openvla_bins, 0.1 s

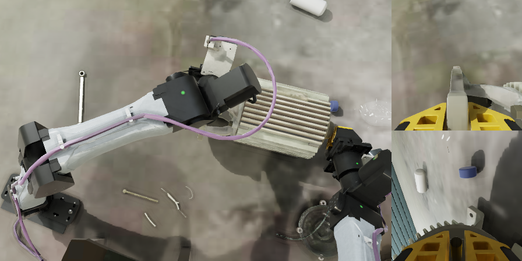R 343 5 768, 8 -71 70, -14 69 71, 9. L 45 -130 713, 17 -51 85, 97 25 -5, 13. Camera 861, 0 -18 -98

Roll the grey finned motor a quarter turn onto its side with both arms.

127 131 129 126 127 129 0 127 132 126 134 129 128 0
